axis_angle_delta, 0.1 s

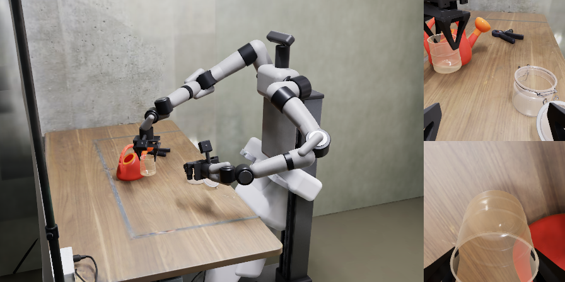R 562 -58 118, 1 1 -100, 91 -42 0, 59. L 420 143 149, 16 -98 -14, -99 -16 1, 89. Camera 940 1687 839, -33 -88 -34, -93 36 0

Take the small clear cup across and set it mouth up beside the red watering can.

right position: -0.1 0.0 -3.3; rotation: -0.05 0.28 -0.96 0.4; gripper: 5.6
left position: 0.0 0.0 0.0; rotation: -0.73 0.37 -0.57 0.1; gripper: 9.0
